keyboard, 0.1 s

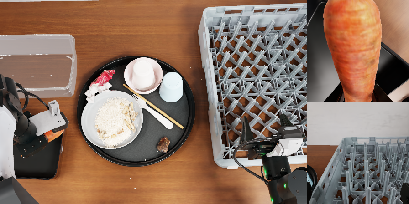R 274 706 226, -9 6 99, 100 4 9, 94. L -306 790 187, 1 100 -5, 60 -5 -80, 24. Camera 888, 0 93 36, 100 0 0

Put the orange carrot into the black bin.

L> a10 x4
